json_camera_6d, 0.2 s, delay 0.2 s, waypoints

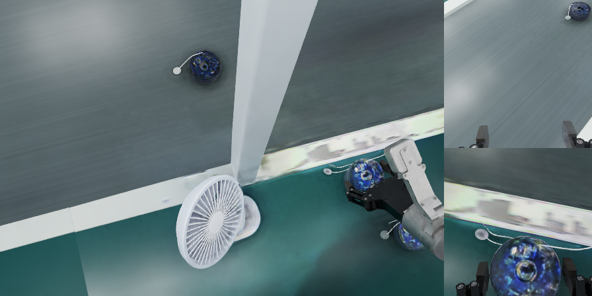R 266 54 1000, -34 -40 85, 87 -49 12, 70. L -392 54 853, 37 -58 73, 88 46 -9, 71. Camera 1054, 0 -22 -98
{"right": {"position": [0.266, 0.054, 1.000], "rotation": [-0.365, -0.774, -0.517, 0.865, -0.487, 0.118], "gripper": 0.070}, "left": {"position": [-0.392, 0.054, 0.853], "rotation": [0.277, -0.679, -0.680, 0.885, 0.456, -0.095], "gripper": 0.071}}

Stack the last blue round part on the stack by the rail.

{"right": {"position": [0.269, 0.051, 0.972], "rotation": [-0.369, -0.775, -0.514, 0.869, -0.484, 0.107], "gripper": 0.071}, "left": {"position": [-0.392, 0.054, 0.853], "rotation": [0.277, -0.679, -0.680, 0.885, 0.456, -0.095], "gripper": 0.071}}
